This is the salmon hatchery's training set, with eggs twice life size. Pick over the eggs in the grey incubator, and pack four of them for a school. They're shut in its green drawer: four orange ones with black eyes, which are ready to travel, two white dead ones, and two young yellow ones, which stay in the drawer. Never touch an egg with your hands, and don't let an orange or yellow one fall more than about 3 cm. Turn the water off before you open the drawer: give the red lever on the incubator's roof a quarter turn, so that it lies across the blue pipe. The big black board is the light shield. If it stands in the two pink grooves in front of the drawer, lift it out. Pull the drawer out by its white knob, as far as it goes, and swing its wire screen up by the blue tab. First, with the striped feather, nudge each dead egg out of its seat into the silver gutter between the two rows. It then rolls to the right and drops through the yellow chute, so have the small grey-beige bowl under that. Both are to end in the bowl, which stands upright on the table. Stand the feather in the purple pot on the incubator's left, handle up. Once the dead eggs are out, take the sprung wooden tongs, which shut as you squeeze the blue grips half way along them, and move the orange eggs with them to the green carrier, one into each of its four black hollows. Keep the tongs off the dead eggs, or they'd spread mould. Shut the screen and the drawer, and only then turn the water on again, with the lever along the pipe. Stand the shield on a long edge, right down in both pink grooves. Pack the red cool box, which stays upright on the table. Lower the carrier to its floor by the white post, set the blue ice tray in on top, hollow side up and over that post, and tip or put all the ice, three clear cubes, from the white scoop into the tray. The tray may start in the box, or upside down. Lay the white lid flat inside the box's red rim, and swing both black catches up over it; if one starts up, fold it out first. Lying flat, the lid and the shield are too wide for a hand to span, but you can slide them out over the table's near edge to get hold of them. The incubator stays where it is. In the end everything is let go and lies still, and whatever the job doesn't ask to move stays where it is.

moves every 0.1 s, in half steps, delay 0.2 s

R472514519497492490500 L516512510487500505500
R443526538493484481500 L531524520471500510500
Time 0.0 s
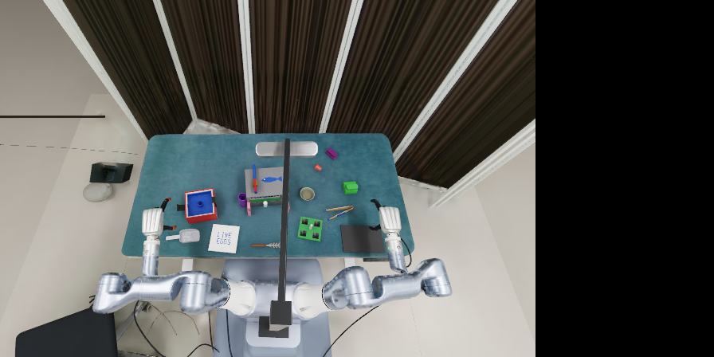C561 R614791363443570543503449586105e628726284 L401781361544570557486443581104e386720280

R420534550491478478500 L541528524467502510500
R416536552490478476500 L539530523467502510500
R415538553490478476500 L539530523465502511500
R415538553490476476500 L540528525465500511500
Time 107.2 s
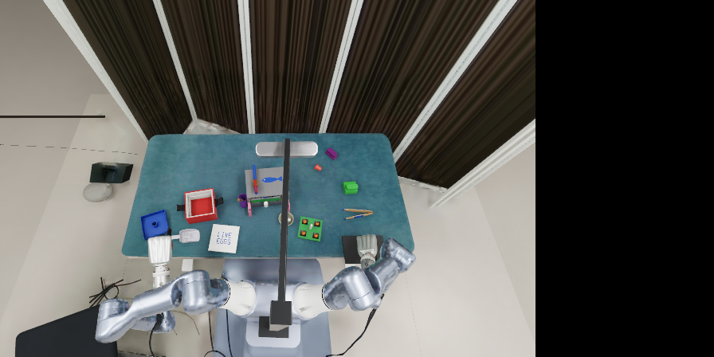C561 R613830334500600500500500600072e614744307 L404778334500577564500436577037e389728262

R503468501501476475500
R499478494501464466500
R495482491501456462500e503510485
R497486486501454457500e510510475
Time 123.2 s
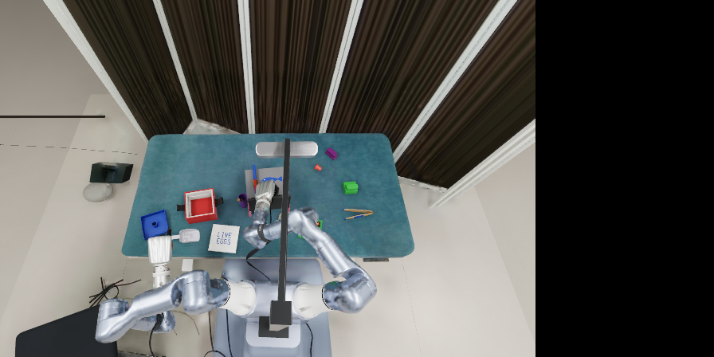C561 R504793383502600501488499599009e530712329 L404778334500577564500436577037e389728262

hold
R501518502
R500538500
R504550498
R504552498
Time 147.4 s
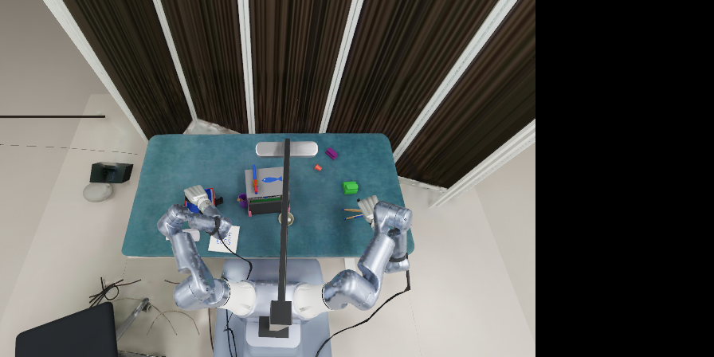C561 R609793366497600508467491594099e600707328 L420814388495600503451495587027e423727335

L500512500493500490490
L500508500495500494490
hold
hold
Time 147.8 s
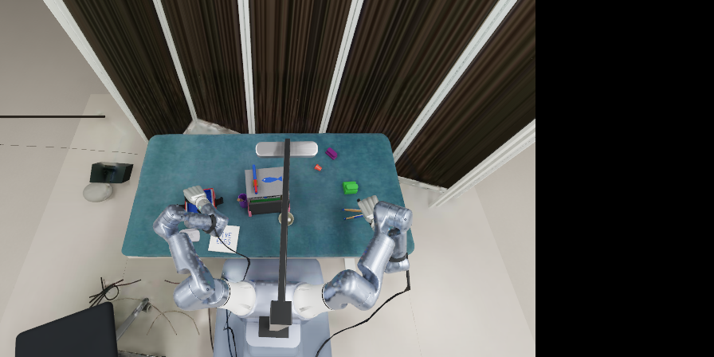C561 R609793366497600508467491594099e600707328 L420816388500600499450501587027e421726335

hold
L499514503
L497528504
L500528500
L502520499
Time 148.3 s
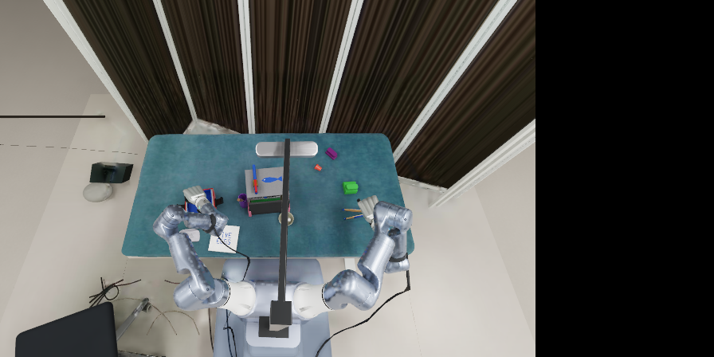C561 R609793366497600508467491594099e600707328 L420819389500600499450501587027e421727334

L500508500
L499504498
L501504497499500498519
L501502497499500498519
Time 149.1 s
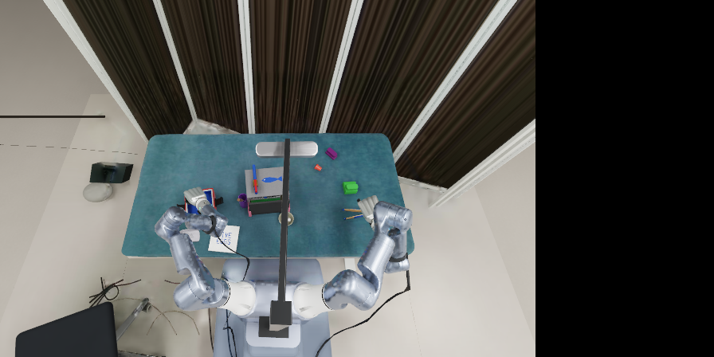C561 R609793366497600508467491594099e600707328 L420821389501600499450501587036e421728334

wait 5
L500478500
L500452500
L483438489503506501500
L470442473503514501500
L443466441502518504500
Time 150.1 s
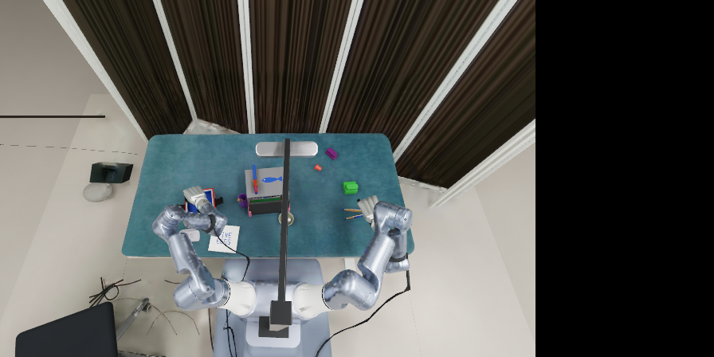C561 R609793366497600508467491594099e600707328 L420814388501600499453501588036e417723332

L430484424505522504500
L424508409502522504500
L428518411502522504500
L437536411499524503496
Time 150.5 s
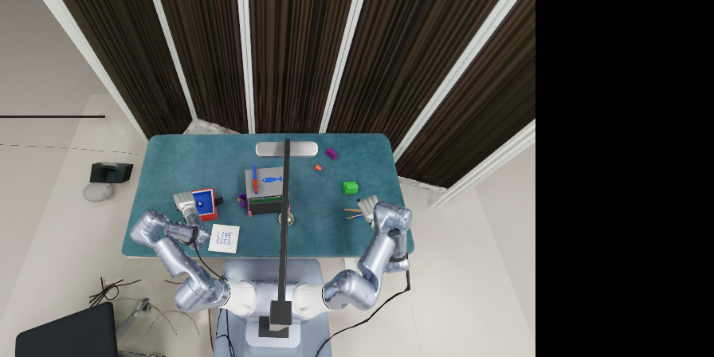C561 R609793366497600508467491594099e600707328 L408810374500600502466498594036e405717323

L444548412496524502500
L447554415496524502500
L451556417496522502500
L474538448496514502500
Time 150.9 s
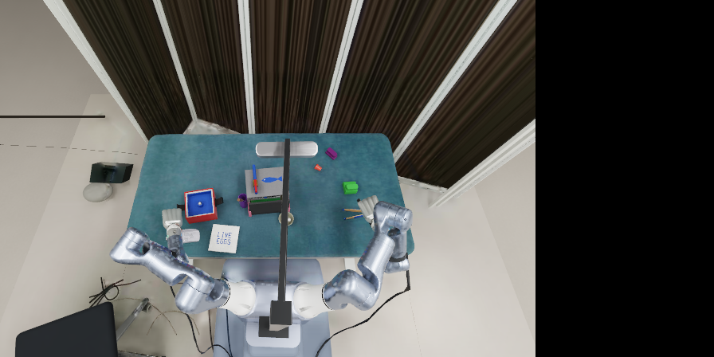C561 R609793366497600508467491594099e600707328 L396818357499600502481498598036e395719310

L493514481498506501500
hold
hold
hold
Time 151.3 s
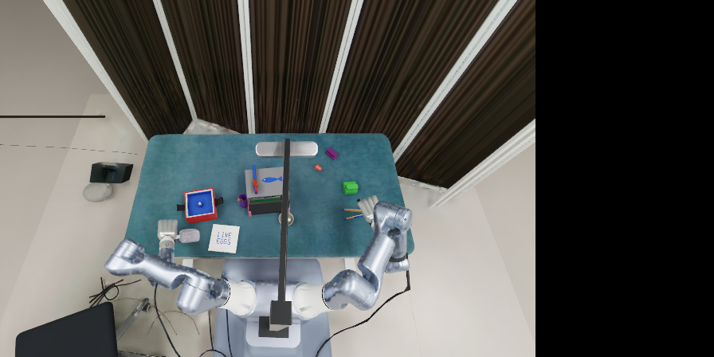C561 R609793366497600508467491594099e600707328 L394823351499600500488500599036e392722305

hold
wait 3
L500514500
L500530500
L503538496
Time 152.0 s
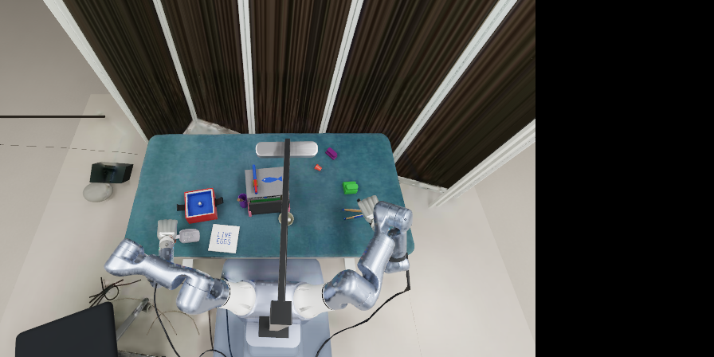C561 R609793366497600508467491594099e600707328 L393824351499600500488499599036e392724304

L503538496
L502524499497500499465
L502510499499500498465
L501500502500500500488
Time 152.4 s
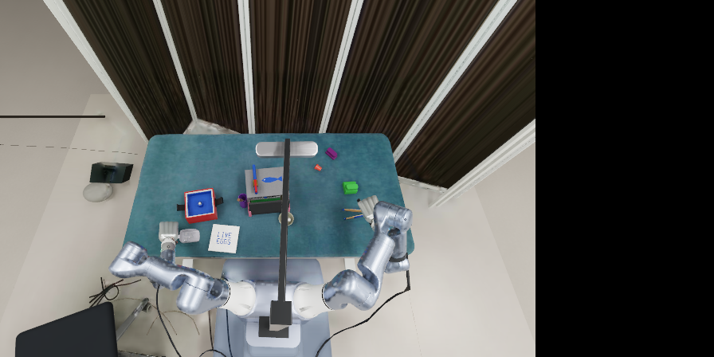C561 R609793366497600508467491594099e600707328 L393830350499600500488500599016e393729304

L502500499500500500488
L503500501500500500488
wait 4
L502484499501500493490
L500468500501500484490
L493450504502500486490
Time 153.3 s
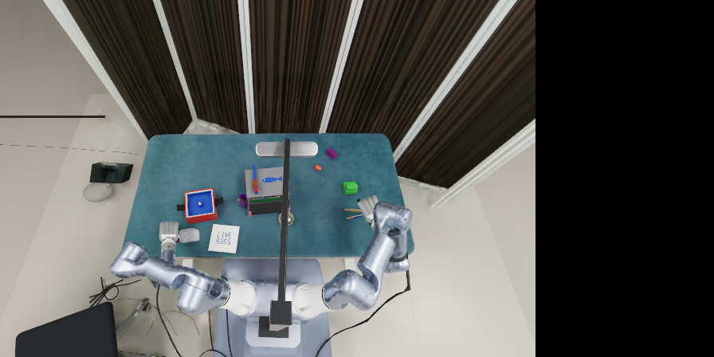C561 R609793366497600508467491594099e600707328 L394830351502600500487500599016e392727304

L495444503502500490490
L504436521
L507432537500498500490
L513442556
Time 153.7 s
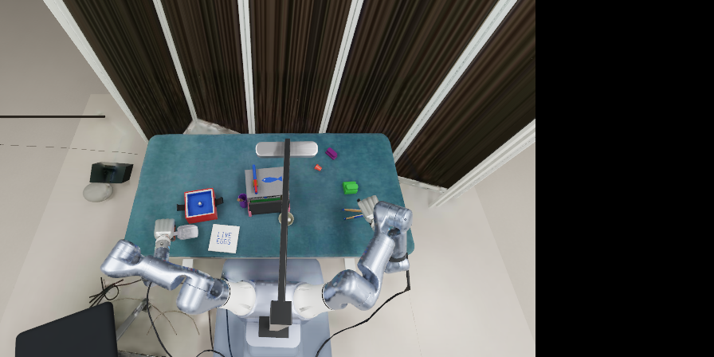C561 R609793366497600508467491594099e600707328 L393819352510599501487500599016e392716304

L513456565
L518476574500498500490
L516488579
L517502581500496500490
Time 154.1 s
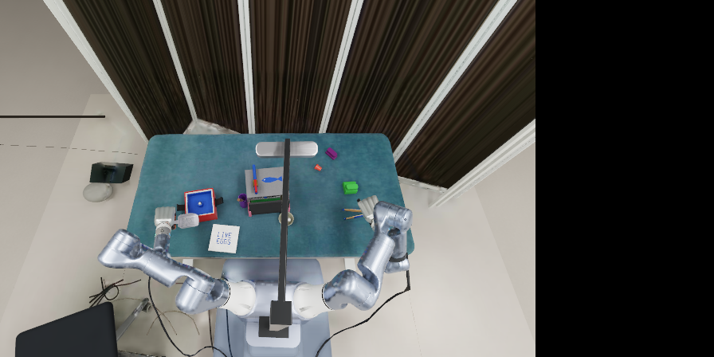C561 R609793366497600508467491594099e600707328 L396810365509600501485500599016e396707309

L517508581
L514508549
L504502516
L497502499
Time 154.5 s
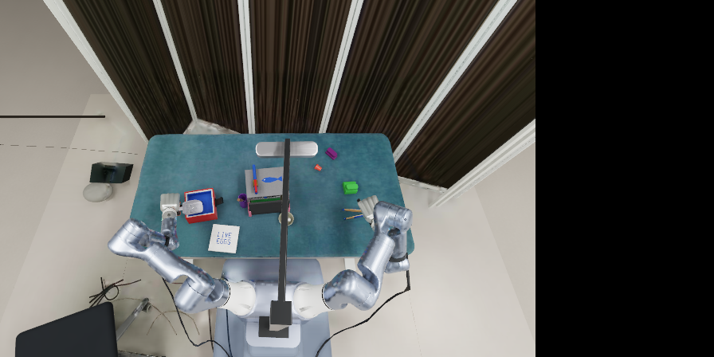C561 R609793366497600508467491594099e600707328 L400810379509600502484500599016e400707316

hold
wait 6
L500500500498498510490
L500500500497498520490
L510494502497500520490
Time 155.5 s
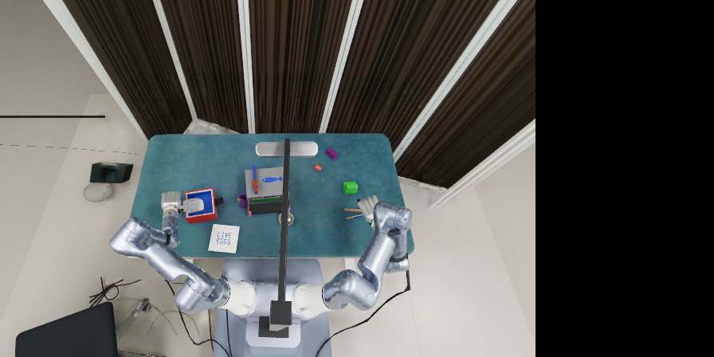C561 R609793366497600508467491594099e600707328 L398810379505600501483500599016e402708318

L510488502496500522490
L510484502496500522490
L513484503497500521490
L510484502497498521490
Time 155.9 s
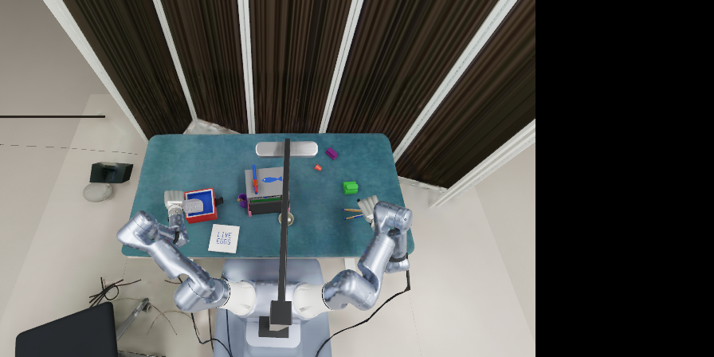C561 R609793366497600508467491594099e600707328 L400809379489599498483501599016e406708323

L512484501496498522490
L513484503496500522490
L515484503497500521490
L516484501497500521490
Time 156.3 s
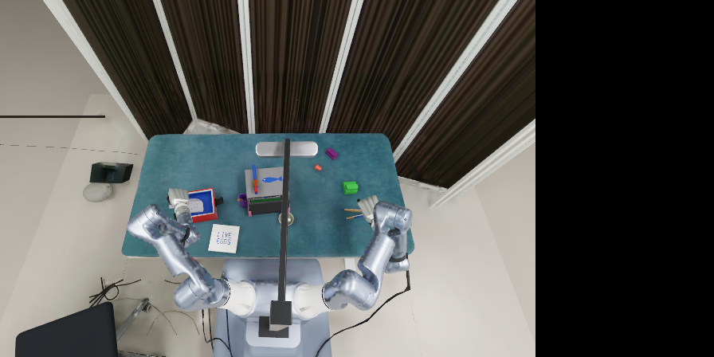C561 R609793366497600508467491594100e600707328 L401805380472596495483501599016e413709329

L517484503496500522490
L517484503497500524490
L518482504498500523490
L518482504497500521490
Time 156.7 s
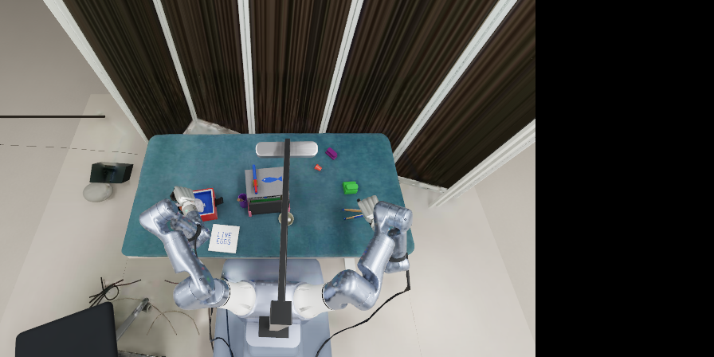C561 R609793366497600508467491594100e600707328 L403802380456589492483501599016e421711334

L516482505497500521490
L511490503499500512490
L505496502
hold
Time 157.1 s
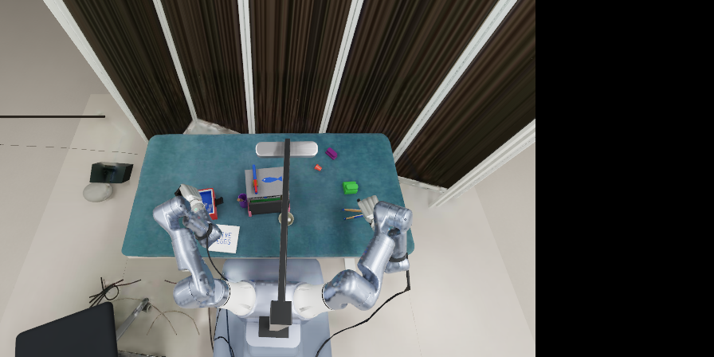C561 R609793366497600508467491594100e600707328 L406799380444583490483500599016e428713338

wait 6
L502482499
L502462499
L487468484503502487490
L474486466503504471490
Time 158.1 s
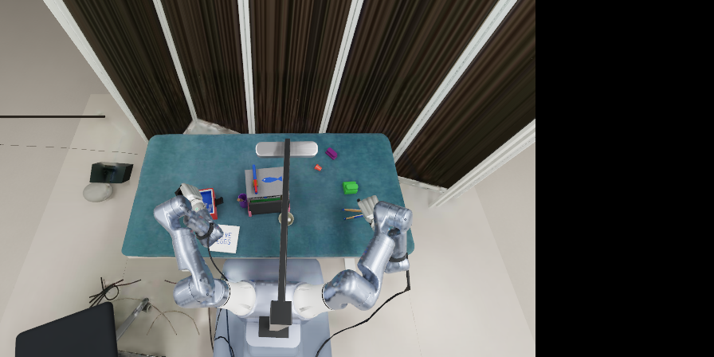C561 R609793366497600508467491594100e600707328 L406795380444582490483500599016e426710336

L456514440503504467490
L454532432505504466490
L457552416501504466490
L462556412502504468490
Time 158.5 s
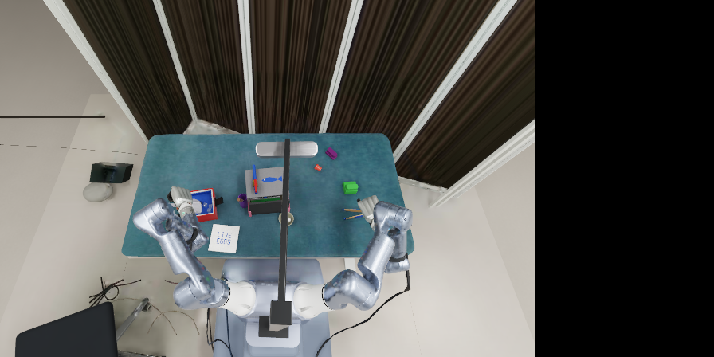C561 R609793366497600508467491594100e600707328 L400797371465594496486499599016e413705327

L472572415501504470490
L480584425502502472490
L487598444501502475490
L490604458501500475490
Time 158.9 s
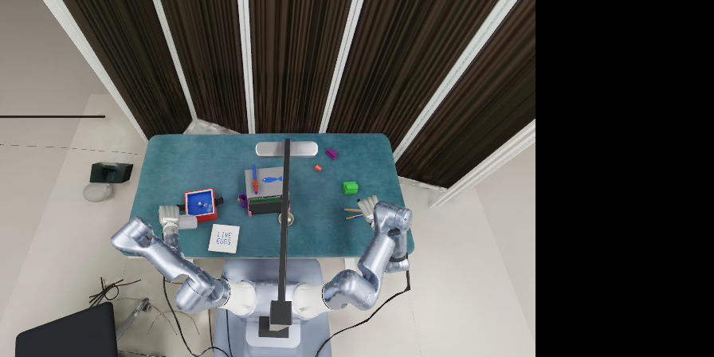C561 R609793366497600508467491594100e600707328 L394810356487599499487499599016e400713316

L496586475501500484490
L498566483499502494490
L504544494
L503530496
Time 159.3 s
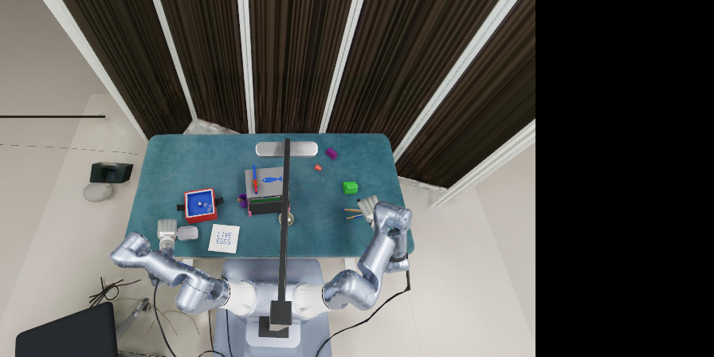C561 R609793366497600508467491594100e600707328 L393826351498600501487499599016e395725310

L504516498
L501508497
L498504496497498499524
L498502496497498499524
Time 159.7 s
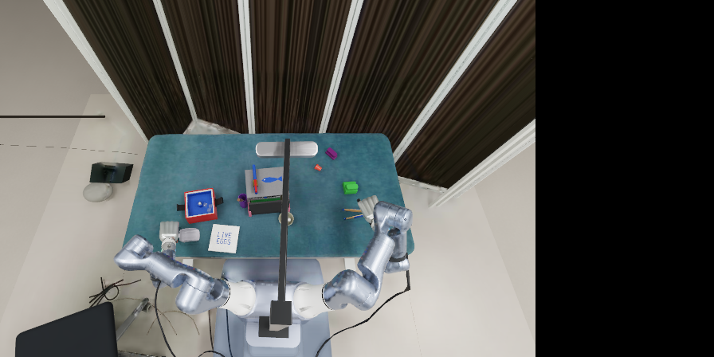C561 R609793366497600508467491594100e600707328 L393830351499600500488499599016e396730310

L501500497500500500517
L504502498500500500505
L503502496
L501502497
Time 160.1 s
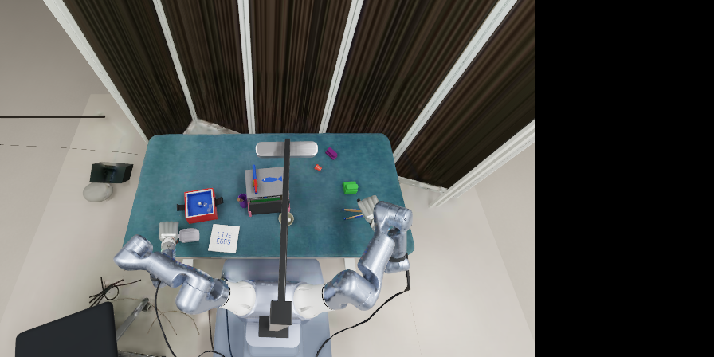C561 R609793366497600508467491594100e600707328 L393830351499600500487500599029e396729310

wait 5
L501480497
L501458497
L513452504500522500500
L530458507500542500500
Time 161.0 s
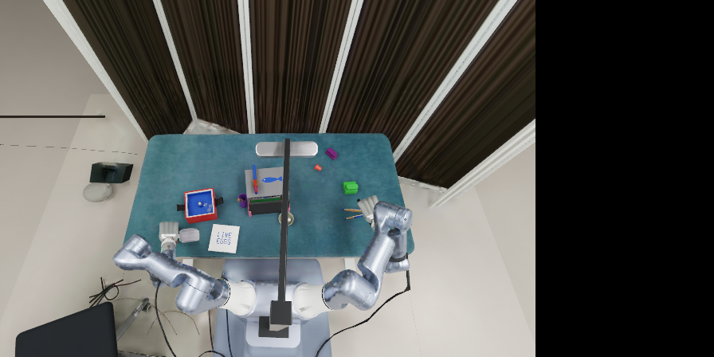C561 R609793366497600508467491594100e600707328 L393826350499600499487501599029e395726310

L554476504500554500496
L567488508501558502500
L581500508500560500490
L585504508500560500492
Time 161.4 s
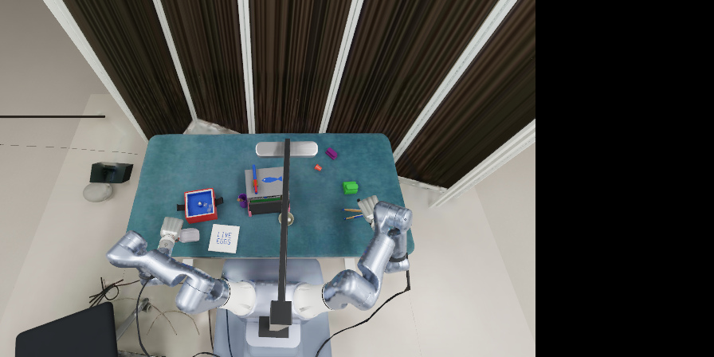C561 R609793366497600508467491594100e600707328 L403821351499600500520500598029e395719311

L591510507500560500488
L594514508500562500492
L597516509500562500492
L596516507499560503500
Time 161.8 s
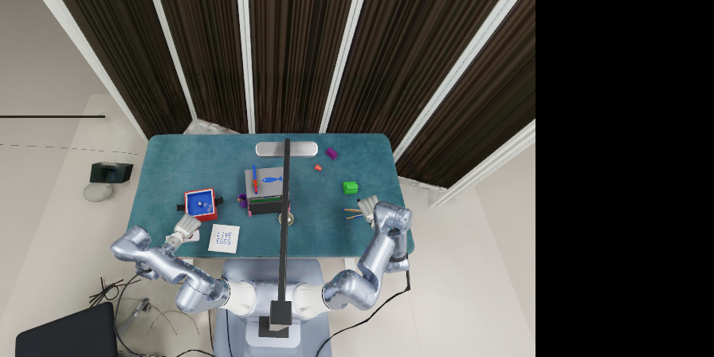C561 R609793366497600508467491594100e600707328 L420822354500600501559500581013e399720316

L596516507500560500495
L597516509500560500500
L596516507501562502500
L596516507500562500500
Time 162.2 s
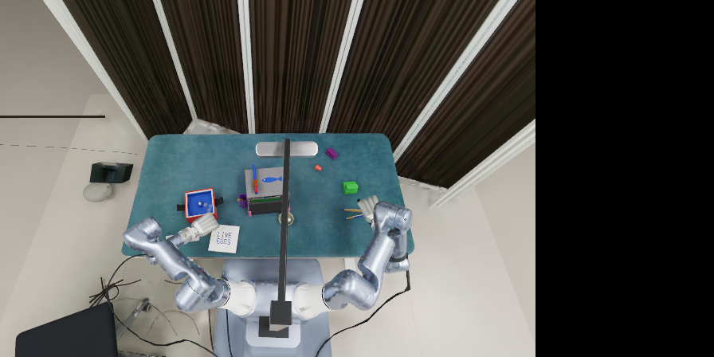C561 R609793366497600508467491594100e600707328 L440825356500600501586500550000e407723325

L557510502500536500500
L521502498500512500500
L501502497
hold
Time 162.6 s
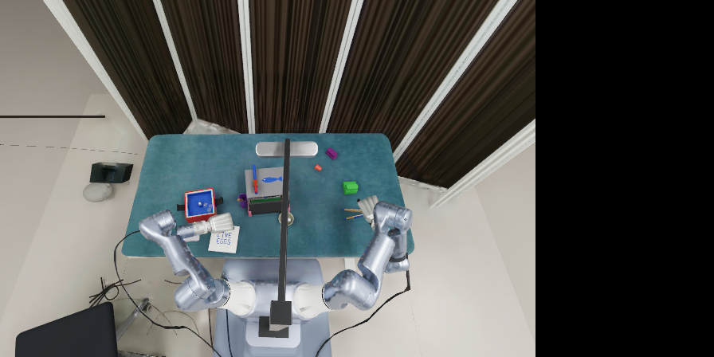C561 R609793366497600508467491594100e600707328 L452827357500600501597500526000e414725331

hold
L499514498
L499528498
L501532497
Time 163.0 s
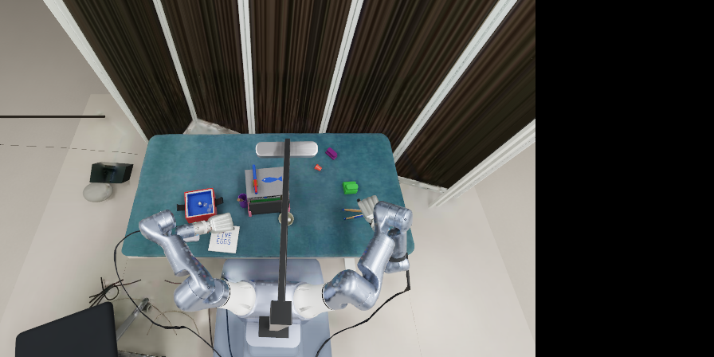C561 R609793366497600508467491594100e600707328 L452828357500600501597500526000e414726331

L501528497
L500520500
L499514498
L500508500
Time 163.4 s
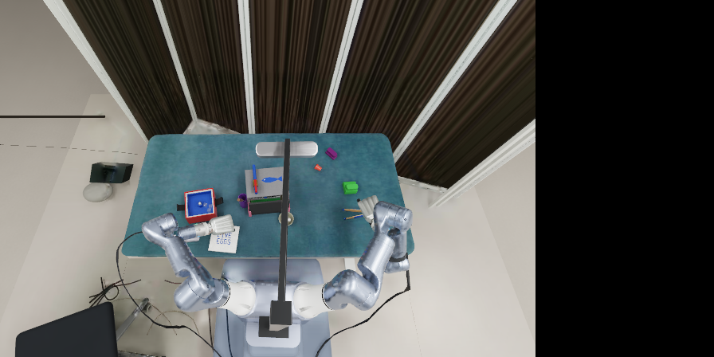C561 R609793366497600508467491594100e600707328 L452833357500600500597500525000e415731330

L499504498
L499504485
L497504472
L498504465
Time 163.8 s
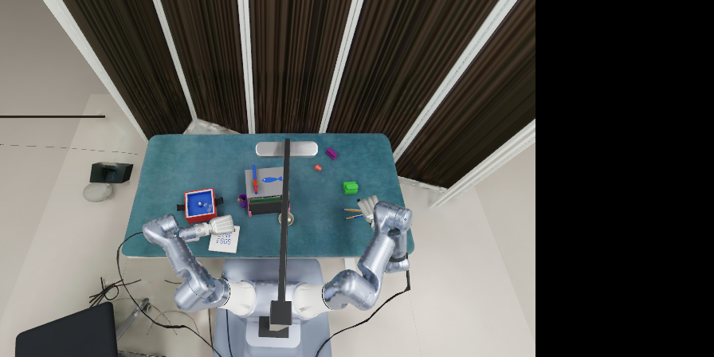C561 R609793366497600508467491594100e600707328 L452833357500600502597500525000e414732329

L497504463
L497504463
L497504463
L496504462
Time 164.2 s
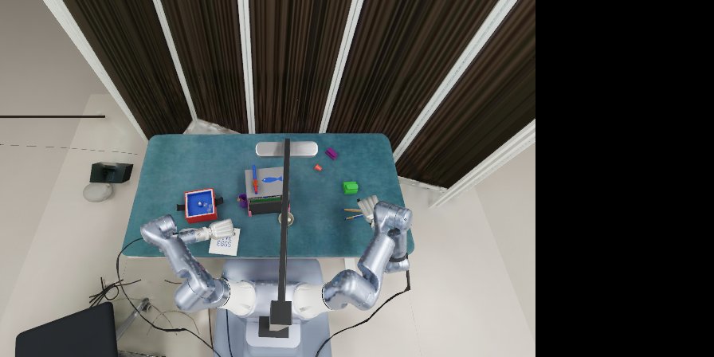C561 R609793366497600508467491594100e600707328 L452833351500600502597499526000e413732329

L496504462
L496504462
L496504462
L498504465
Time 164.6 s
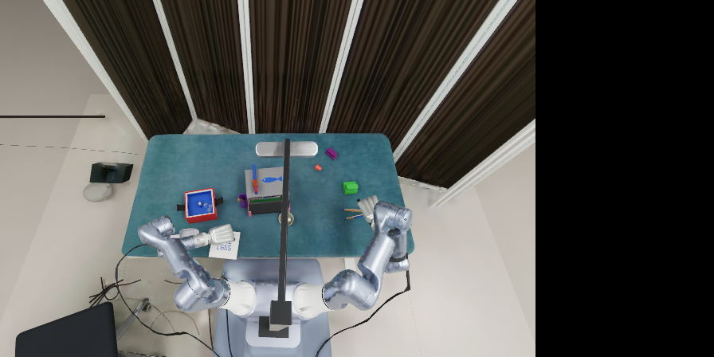C561 R609793366497600508467491594100e600707328 L452833345500600502597499526000e411731327

L497504468
L496504479
L496504488
L496492493
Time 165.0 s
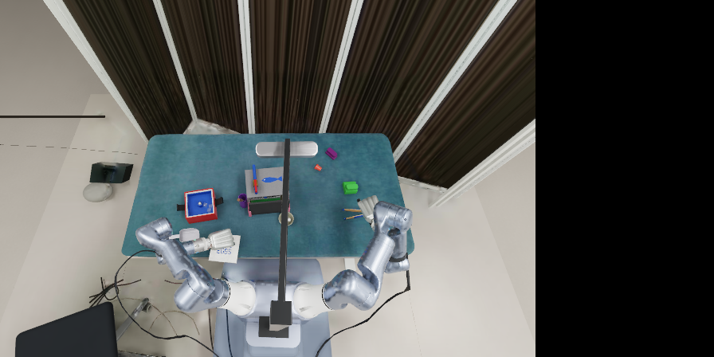C561 R609793366497600508467491594100e600707328 L452833340500600501597499526000e410731326

L496478493
L499482498
L500492500
hold
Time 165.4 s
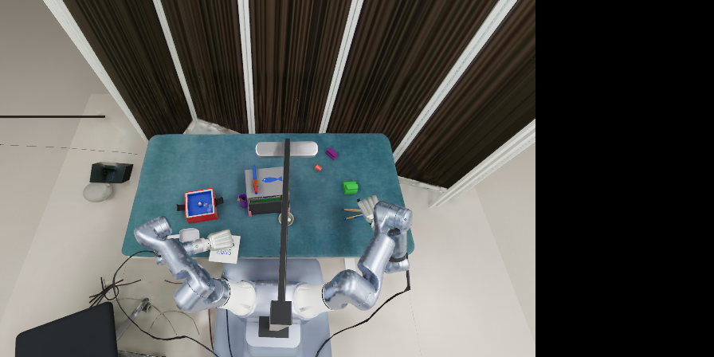C561 R609793366497600508467491594100e600707328 L452831339500600501597500526000e410729327

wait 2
L500482496507510505500
L499466494516520510500
L499466489524532517500
L495476482532540524500
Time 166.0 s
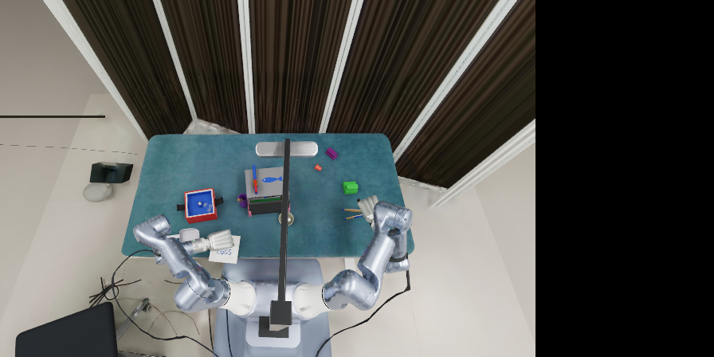C561 R609793366497600508467491594100e600707328 L452827339497600507598502519000e410725327

L496484475533544526514
L494490471531544525507
L493494470532544524506
L492498466533546526505
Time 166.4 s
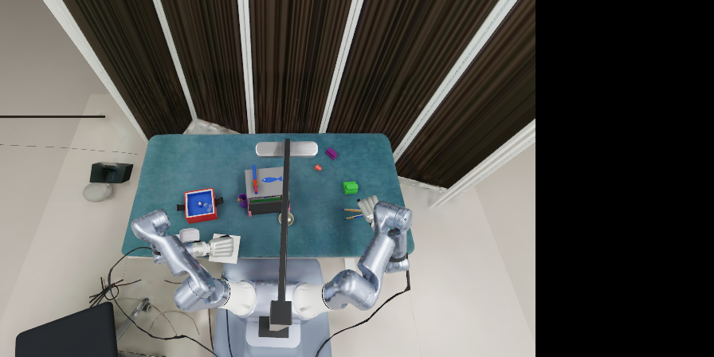C561 R609793366497600508467491594100e600707328 L451823335486593534598519491004e411718329

L491502464532544527509
L489504465531544525509
L489506465532544524512
L488508463532544524510e474496480
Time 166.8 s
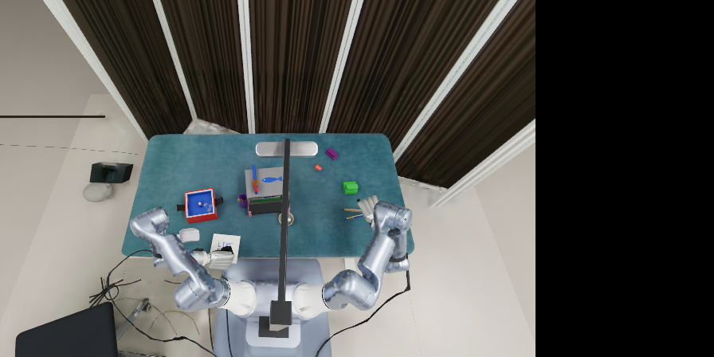C561 R609793366497600508467491594100e600707328 L450823329487577562585541467010e411715328

L488510463531542525512e468498473
L490510467532542524509
L489514470532540524512
L487516471532540524510
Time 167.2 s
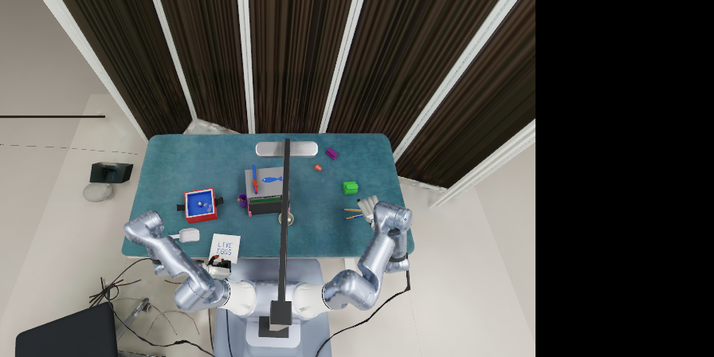C561 R609793366497600508467491594100e600707328 L449824322501556583562565455021e406715324

L487518475532538524512
L487520480532538524509
L486524485532536524507
L487526488532536524505
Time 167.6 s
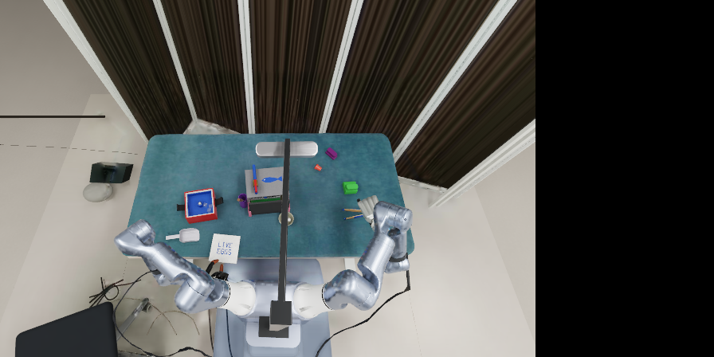C561 R609793366497600508467491594100e600707328 L447827318523533591534585460032e399719317

L488528495535534525500
L488528499535534525500
L488528504537534524500
L488528504537536524500
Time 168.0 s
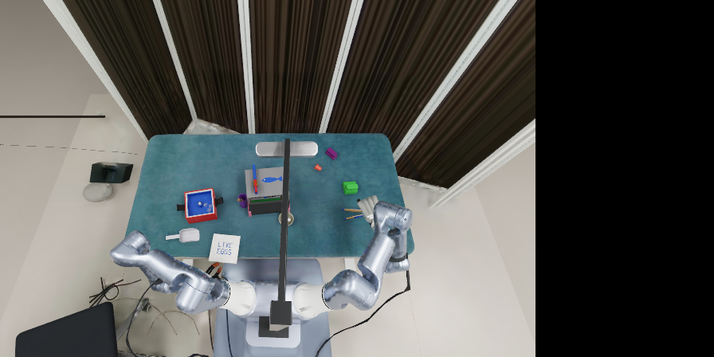C561 R609793366497600508467491594100e600707328 L446831316547515587508597479034e396725311

L492516502521518514500
L494506501
hold
hold
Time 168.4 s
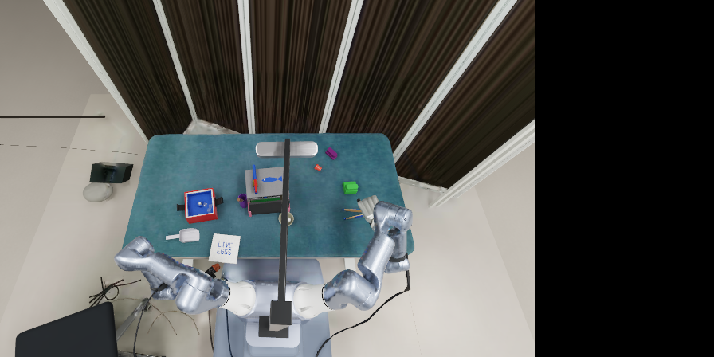C561 R609793366497600508467491594100e600707328 L445834317559507580495600495034e396732309

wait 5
L506502512
L515502524
L522500529
L525500528
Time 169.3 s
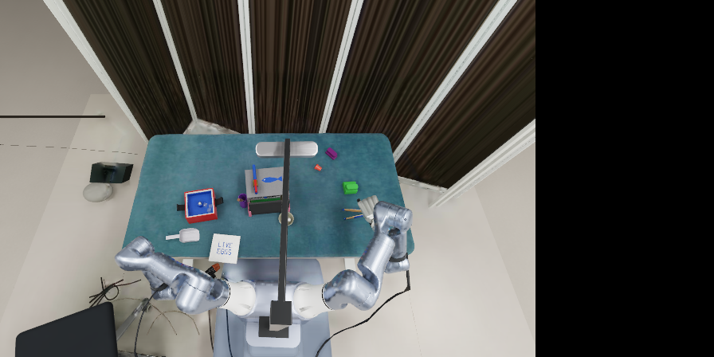C561 R609793366497600508467491594100e600707328 L445835319558507581495600495034e397732311

L522502525
L520500521
L513500512499502498463
L506500504499502498463
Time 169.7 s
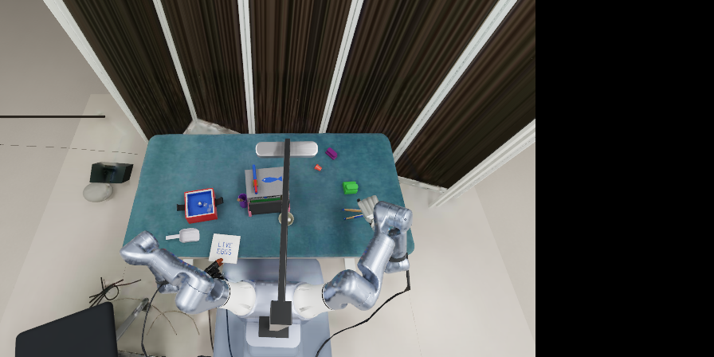C561 R609793366497600508467491594100e600707328 L449835324558507581495600495034e399732314

L503500501500502500489
hold
hold
hold
